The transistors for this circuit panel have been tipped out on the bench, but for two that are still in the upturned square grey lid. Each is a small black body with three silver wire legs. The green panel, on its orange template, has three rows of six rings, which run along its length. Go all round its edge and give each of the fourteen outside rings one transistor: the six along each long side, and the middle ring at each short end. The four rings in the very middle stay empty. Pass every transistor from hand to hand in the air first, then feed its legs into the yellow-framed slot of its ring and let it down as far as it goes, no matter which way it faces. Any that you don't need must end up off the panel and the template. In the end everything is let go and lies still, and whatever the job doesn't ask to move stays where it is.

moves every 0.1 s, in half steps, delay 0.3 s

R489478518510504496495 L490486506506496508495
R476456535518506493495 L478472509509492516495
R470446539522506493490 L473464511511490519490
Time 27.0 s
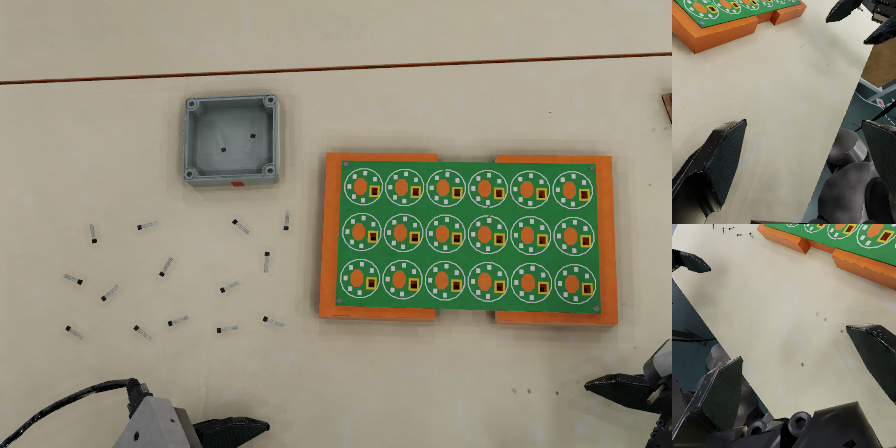C575 R526660255423559524553537576080e570628205 L478659250586543528548451428080e426630196

R466454545518506495490 L461466518513490519490
R464464550516508495490 L449470524513490519490
R462468554514506495490 L439472527513488519490
R460478552512506493490 L437476527513488519490
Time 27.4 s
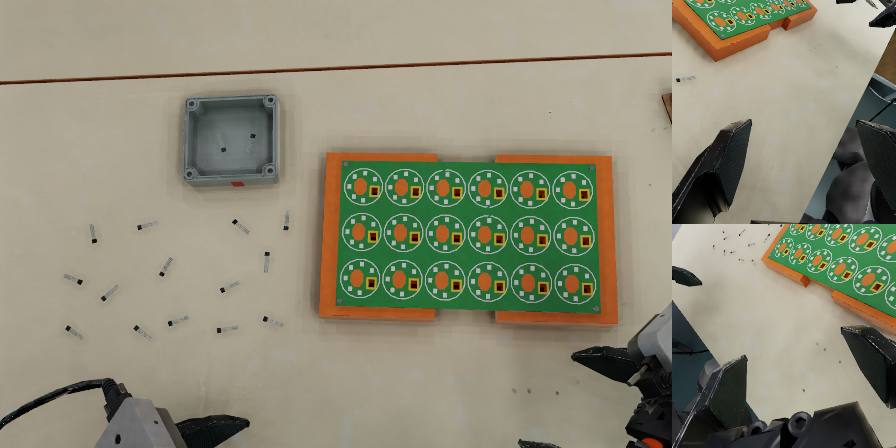C575 R522652263426558535557526578068e569630210 L474654251580549535556460428068e425627195

R457480556512506493490 L433480531513488519490e484466497
R460484554510506492490 L431484531511490519490e484468499
R478496535504504494490 L453486524510492510490
R485500525506504494490e495492524 L457486522510492510490
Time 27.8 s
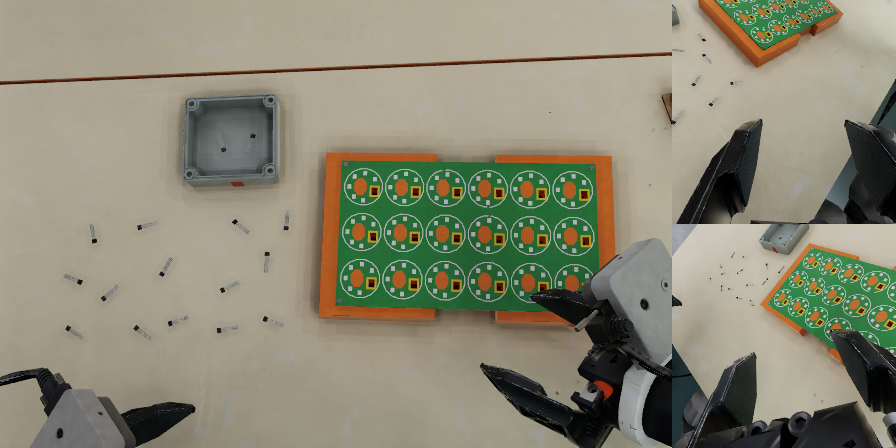C575 R513646274429555544560515578054e565633221 L463651255571555543565472429054e423624194

R487498525508504494490e499490518 L455490522511492513490
R481488525512502497490 L453492522511492515490
R483490523510502496490 L457492520509492512490
R485490519508502498490 L463494518507492512490
